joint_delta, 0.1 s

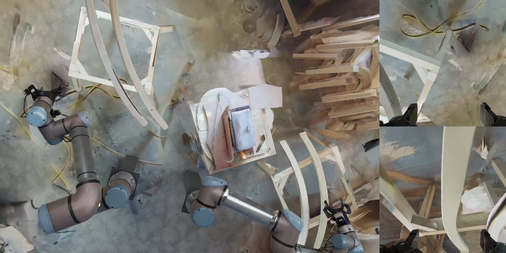R joints -6 -22 38 -80 -53 -129, 210 -1021 507, 64 29 -71, -41 91 0, 87. L joints 126 -74 113 -153 -94 10, 441 676 644, 38 17 -91, -42 91 0, 88. Camera 612 158 2325, -11 -12 -99, 27 -96 8

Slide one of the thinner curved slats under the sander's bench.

R502521535443501502501
